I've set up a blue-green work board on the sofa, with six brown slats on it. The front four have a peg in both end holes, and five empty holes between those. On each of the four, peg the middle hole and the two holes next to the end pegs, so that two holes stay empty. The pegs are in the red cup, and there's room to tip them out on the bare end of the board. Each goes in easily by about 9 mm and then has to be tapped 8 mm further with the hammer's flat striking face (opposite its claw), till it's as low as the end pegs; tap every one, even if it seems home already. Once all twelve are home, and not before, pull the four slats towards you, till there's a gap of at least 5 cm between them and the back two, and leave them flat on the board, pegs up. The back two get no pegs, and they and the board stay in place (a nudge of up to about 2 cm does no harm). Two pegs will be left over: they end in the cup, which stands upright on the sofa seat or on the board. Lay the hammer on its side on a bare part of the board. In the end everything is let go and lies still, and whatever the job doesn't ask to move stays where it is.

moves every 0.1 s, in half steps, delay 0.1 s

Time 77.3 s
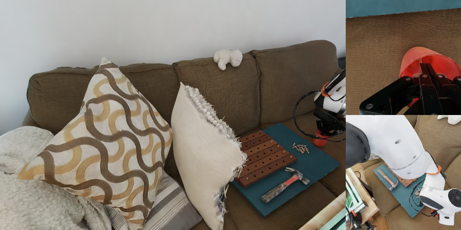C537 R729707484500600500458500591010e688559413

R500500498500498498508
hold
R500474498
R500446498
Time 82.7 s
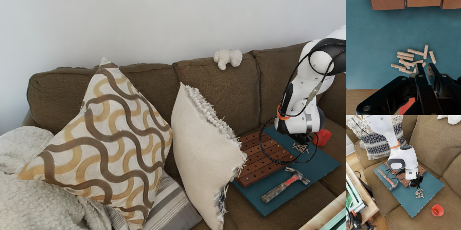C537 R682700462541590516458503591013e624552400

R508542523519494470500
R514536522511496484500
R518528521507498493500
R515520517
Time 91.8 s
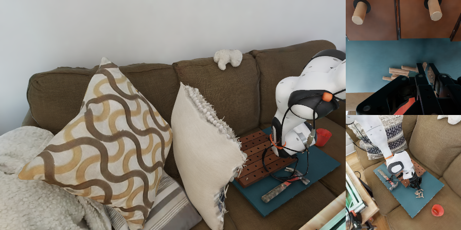C537 R683709465552581527455500589010e613572391

R500502500496502503490e508490511
hold
hold
hold
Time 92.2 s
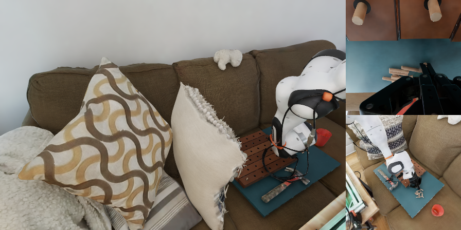C537 R683709465552581527454500589004e613572391

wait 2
R498478498
R496454499497502505496
R472424491491502516496
R448396481485504527496
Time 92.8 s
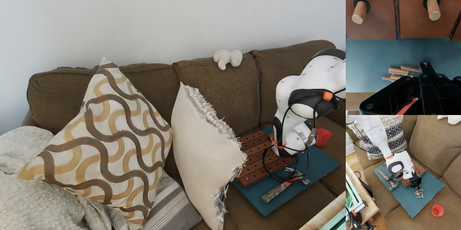C537 R681707465550582526454500589004e615565393

R423378470479504539496
R408368462474502548496
R402384455471502550496
R405404447471500550496
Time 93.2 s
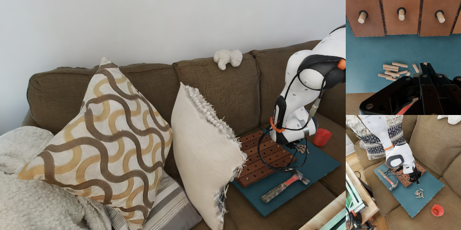C537 R667695464533593518456498590004e623546398

R432428450475500539496
R433450445474498537496
R430468442474496537496
R445478447477496531496
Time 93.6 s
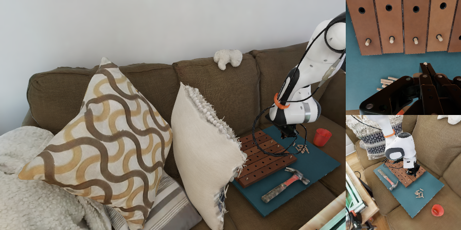C537 R654690460513599509457497590004e637531402

R441480448478496533496
R437482447476496535496
R448482451479496528496
R443482454477496531496
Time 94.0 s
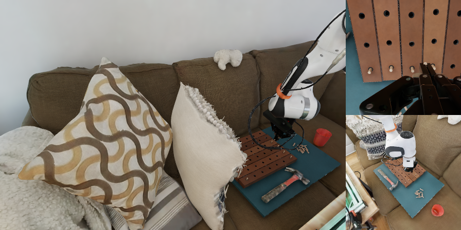C537 R645690457499600502457497590004e647527405

R434482451476496535496
R443486458479496530496
R439486458480498532496
R433490456476498537496
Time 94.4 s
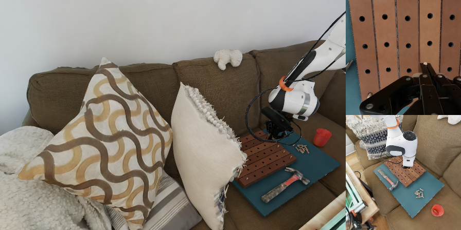C537 R635689453484598494457498590004e657526406

R444492460479498530496
R435496459480498534496
R427504457476498537496
R435508459480500532496
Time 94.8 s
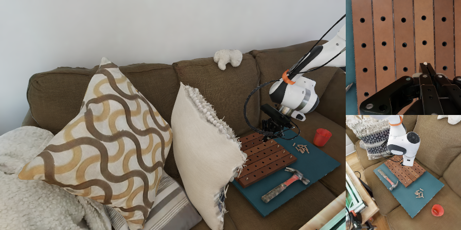C537 R624687449466593485456499590004e666527408

R432512460480500534496
R423512457477500539496
R433512459480498534496
R428512461480500536496
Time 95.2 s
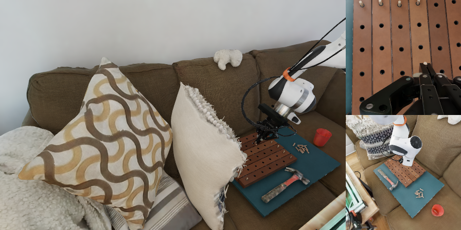C537 R614687446452585478457499590004e672532410

R419510458479500539496
R430510460480500534496
R430518462480500536496
R434522463480498536496
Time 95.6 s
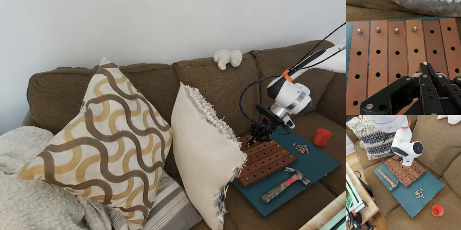C537 R605687443441576472457499590004e676538412

R445522466483500530496
R454530470485500527496
R460534473486500525496
R465534474486500523496
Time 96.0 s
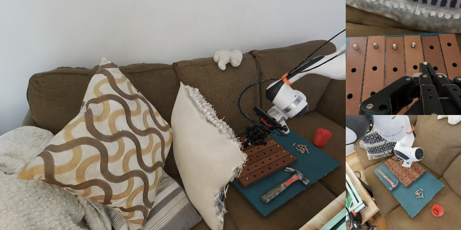C537 R599690441433567468457499590004e679546413

R471530475488500521496
R477528476490500514496
R483526477492498512496
R485516476494498509496
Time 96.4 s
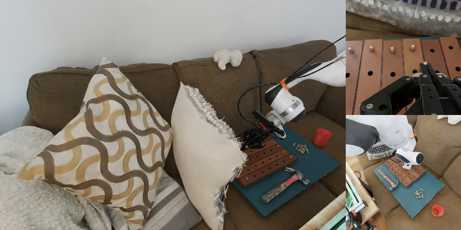C537 R597694441429562467458499591004e680553414

R487514476495498507496
R489512476495498505496
R491510473495498505496
R491512473495498505496
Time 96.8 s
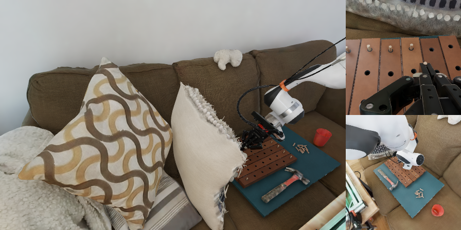C537 R597695441428561467458499591004e680555414

R491512471495496505496
R491512471495496505496
R493512471495496505496
R493510471495496505496
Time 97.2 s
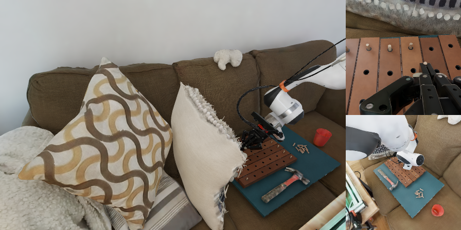C537 R596696442428561467458499591004e680556414

R493510471494496503496
R493510471494496503496
R493510471494496503496
R493510471494496503496
R493510471494496503496
R492510469494496503496
R492510469494496503496
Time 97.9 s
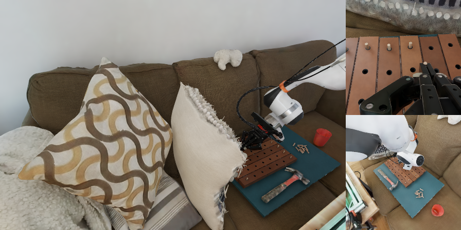C537 R596697441427560467458499591004e680557414

R495512474494496503496
R499510482
R501506492
R502502498
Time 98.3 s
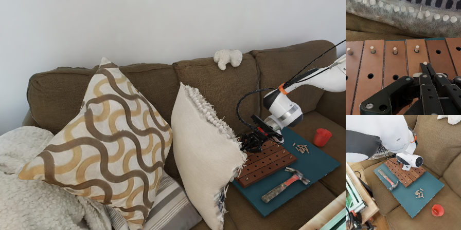C537 R595698438427558465457500590004e680558414

hold
hold
hold
hold
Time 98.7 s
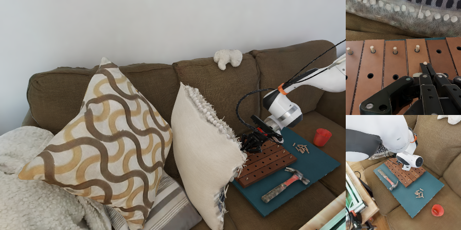C537 R595698438427558465457500590004e679558414

hold
R504498499
R504496499
R502496500
R502496500
R502496500
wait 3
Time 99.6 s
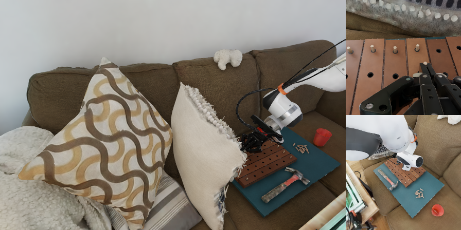C537 R595698438427559464456500590004e679558414

R499500496
R499500496
R499500496
R501502494
R501502494
R501502496
R500502498
R500502498
R500504498
R500504500
R500504500
R500504502
R500506502
R500506502
R498506502
R498506500
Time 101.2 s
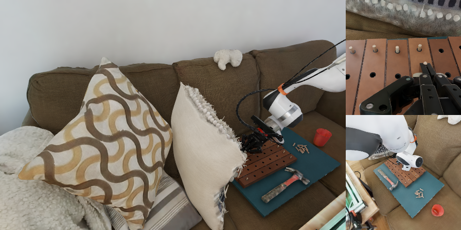C537 R596699437428559464456501590004e679558414

R498506500
R498508502
R498508502
R498508502
R498508502
R499508504
R497508505
R497506507
R497504505
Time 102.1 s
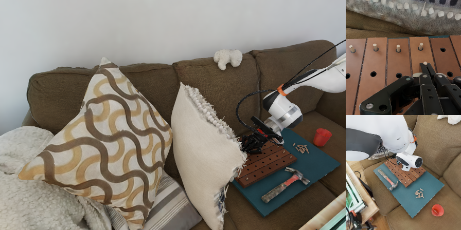C537 R596700437427559464456501590004e679559414

R499504504
hold
hold
R500502500
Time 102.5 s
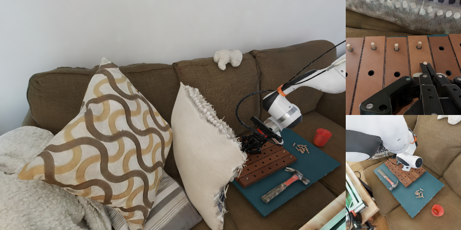C537 R595700438427559465456500590004e678560414

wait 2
R500502498
hold
R500504498
R500506500
R500506500
R502508500
R502508500
R502506500
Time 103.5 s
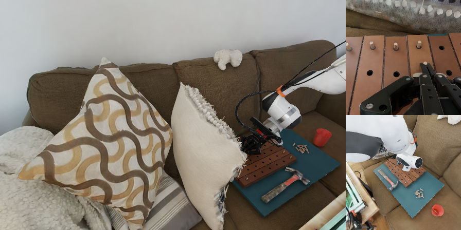C537 R595701438427559465457500590004e678560414

R502504500
R504502499
hold
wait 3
R502500500500500500514
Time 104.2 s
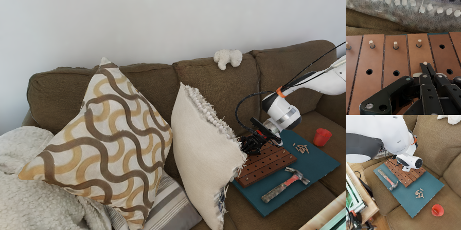C537 R595702438427559465457500590004e678561414

R502500500500500498509
R502500500500500500508
hold
R509476502
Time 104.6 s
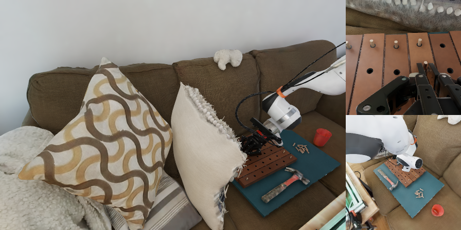C537 R596702438427559465457500590013e678561414

R516454507500502498500
R537442511497510493500
R555432510491520485500
R572434507486534478500
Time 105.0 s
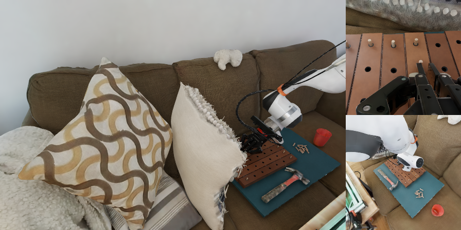C537 R598699441428560467459501591013e679557414

R582438503483542473500
R587444496480544471500
R588448492478546470500
R588454492478546468500
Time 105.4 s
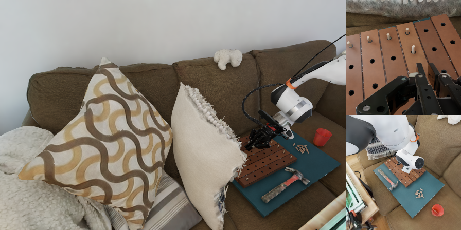C537 R611694445431569478482513598013e683546413

R586458492478548468500
R584464492478548470500
R584468492480548469500
R584474494480548469500
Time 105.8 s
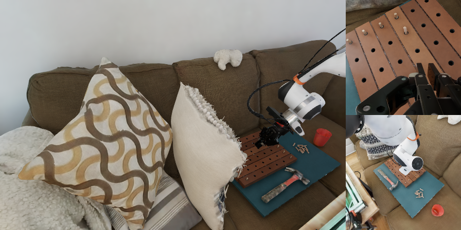C537 R623691447438577487507522597013e683538411

R584478494480548469500
R582482495478548470500
R580484495478548468500
R579484496480548467500
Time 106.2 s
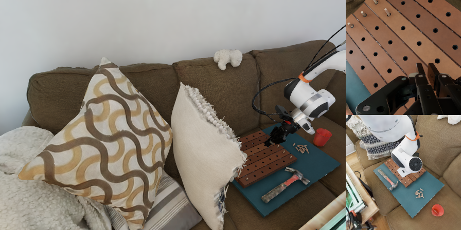C537 R635691449446584493529527592013e681533410

R577484496480548467500
R574484494480548469500
R576484494480548469500
R578486494482548469500
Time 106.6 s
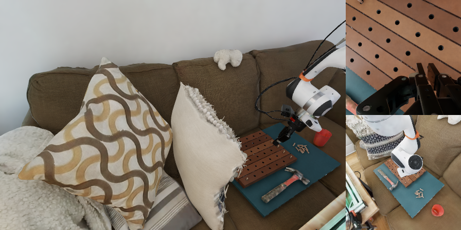C537 R646692452458591496552528580013e675529409

R578486494482550469500
R576486494482550469500
R576488494482550469500
R576490494482550471500
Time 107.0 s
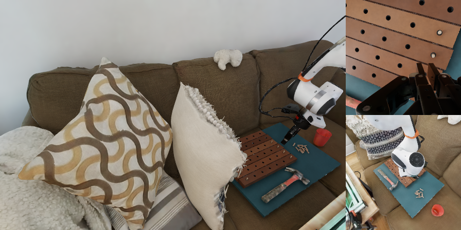C537 R660691454474597496576523561013e666528408

R574492494480548471500
R575494496481548473500
R575496496479548473500
R569500497481546475500
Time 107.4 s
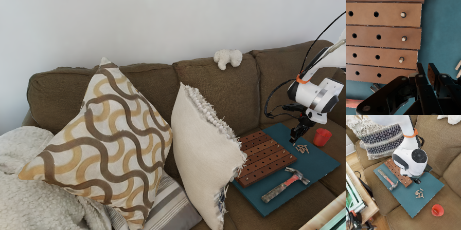C537 R672689456488599494590514540013e657527407

R562508497481540477500
R553514492484534481500
R537518489488524488500
R532520488488520490500
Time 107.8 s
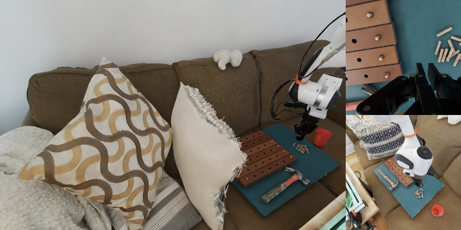C537 R678688458496599490596506527013e652529407

R530518486488520492500
R530516486488518492500
R528516487488518492500
R526516487491516494500
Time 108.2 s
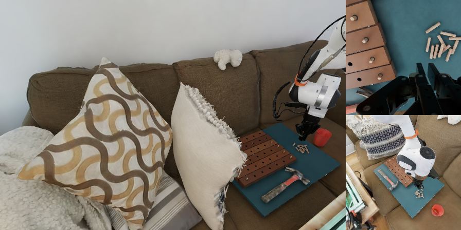C537 R682689458500599488598503520013e649531407

R524516485491516494500
R524516485491516494500
R519516484491512496500
R513514483491510498500
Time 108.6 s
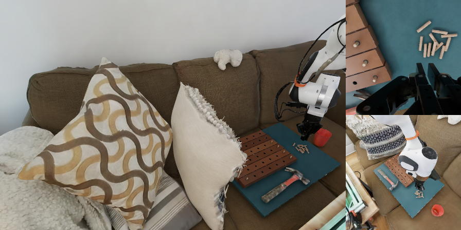C537 R685689459502599486599500514013e648533407

R509514482492508499500
R507514480492506499500
R507514480492506499500
R507514480494506499500
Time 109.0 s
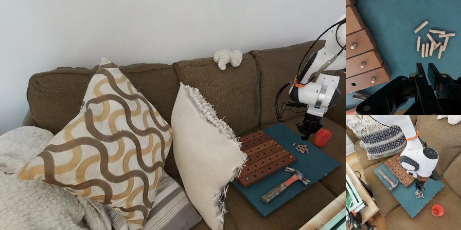C537 R685689459503599485599499513013e647533408

R507512484494504501500
R504508489
R503504495
hold
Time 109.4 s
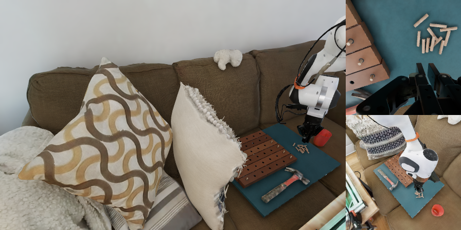C537 R686691456503598482599499512013e648534408

hold
hold
hold
R496498501
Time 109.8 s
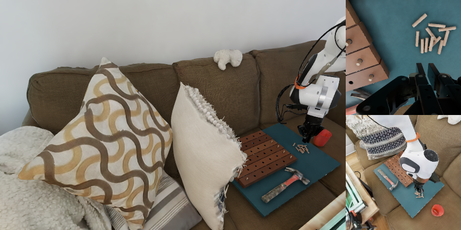C537 R687691457502598482599500511013e648535408

R494498499
R494500499
R494498499
R496498499
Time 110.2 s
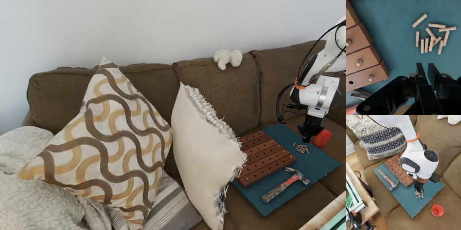C537 R686691457502598482599500511013e648535408

hold
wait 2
R499514508485500497500
R497532515469498496500
R500550524456500492500
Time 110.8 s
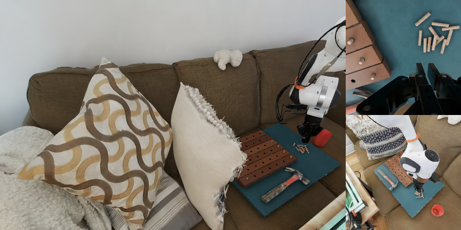C537 R684691456500596473599503512013e649539409

R508568533449500487500
R515578536450498485500
R516582534455496486500
R516578530461496487500e536692510
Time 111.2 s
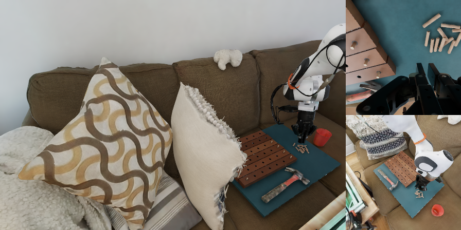C537 R684696459502588453599503511013e651552412

R513568524473496489500e527656501
R508558519486496490500
R499548514495496493500
R494536511497496494500
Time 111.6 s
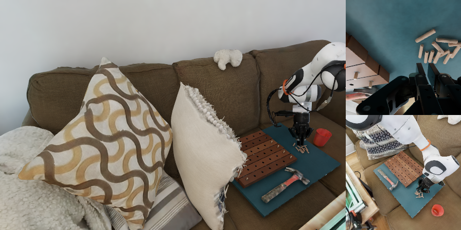C537 R686703461505582444599501511013e655567413

R492524510
R491520508
R493518505
R494518501
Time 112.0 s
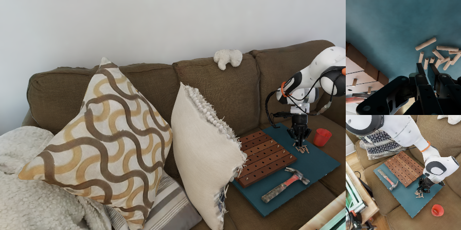C537 R686704462506582443599501512013e656570413

R494520501e486534492
R494520499e484534491
R492520501
R488520500
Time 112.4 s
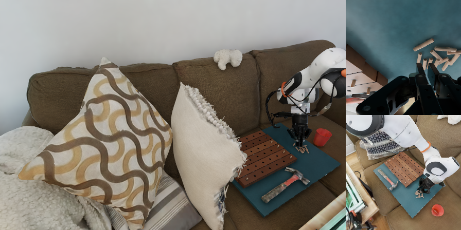C537 R687705462505582443599501510013e656572413

R486520501
R486518501
R486518501
R490516500
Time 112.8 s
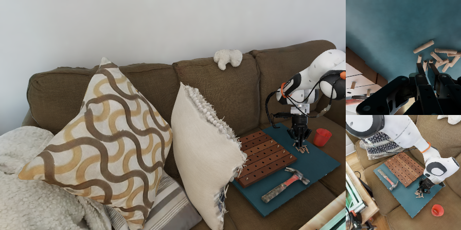C537 R686706462506582443599500511013e655573413

R494514499
R498510500
R502506500
R504502501
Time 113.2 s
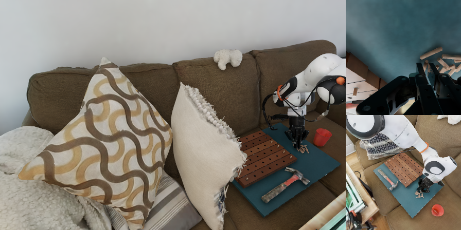C537 R685708462508582443599499513013e654576412

R504500501
R502500502
R500502502
R500502502
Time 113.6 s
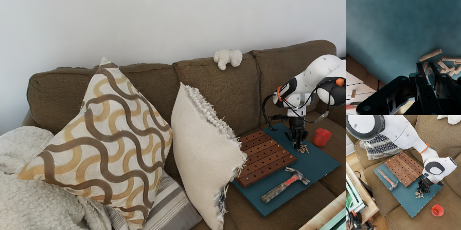C537 R685709462509582443599499513013e654577412

R502504502
R502504502
R502504502
R502504502
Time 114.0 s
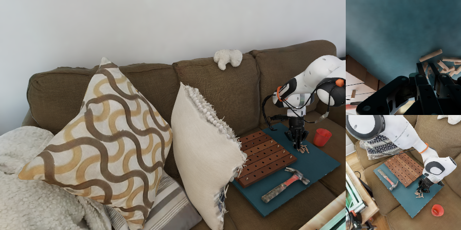C537 R685709462509581443599499514013e654577412

R502504502
R502504502
R502504502
R500504502
R500504500
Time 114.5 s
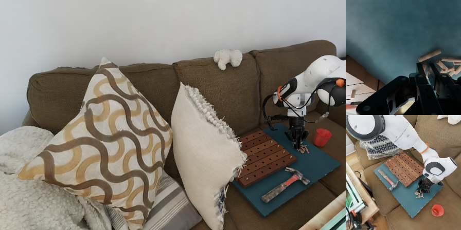C537 R685709462508582443599499513013e655577412

R500504500
R500504500
R500504500
hold
hold
hold
R500502500
R500500500
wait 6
R500500500502500500487
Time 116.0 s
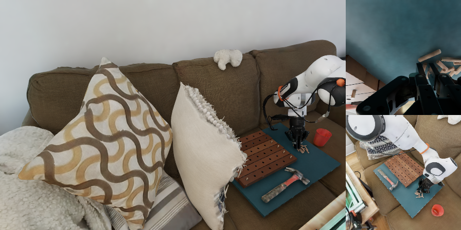C537 R685709462507582443599500512012e655577412

R500500500502500500487
R500500500502500500490
hold
hold
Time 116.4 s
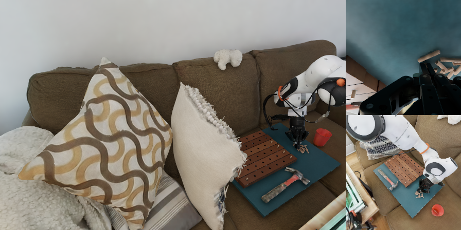C537 R685709462507582443599500512004e655577412

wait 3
R497476496
R495452497502498502496
R475430488506488511496
R456408480508478521496
